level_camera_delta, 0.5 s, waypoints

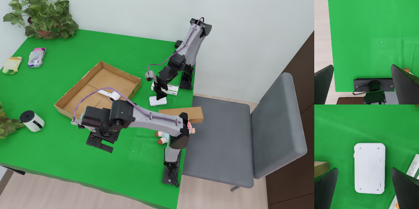R -6 1005 730, -67 72 -19, -14 12 98, 81. L -198 779 330, -45 89 10, 22 0 98, 87. Camera 1093, 0 84 54, 100 0 0

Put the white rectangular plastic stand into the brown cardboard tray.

R499566499517500487499 L500500500
